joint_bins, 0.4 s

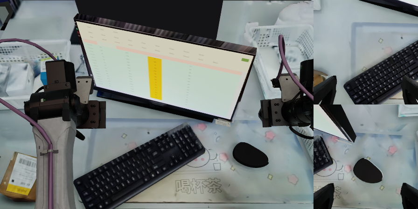R joints -8 70 83 -73 -5 -8, 275 -256 287, 51 1 -86, 2 -100 0, 72. L joints 8 72 84 -73 6 8, 284 253 282, 49 -3 -87, -2 -100 3, 72. Camera -119 77 883, 59 -2 -81, -3 -100 0

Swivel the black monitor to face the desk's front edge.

152 102 74 194 143 146 101 92 115 88 189 119 108 101
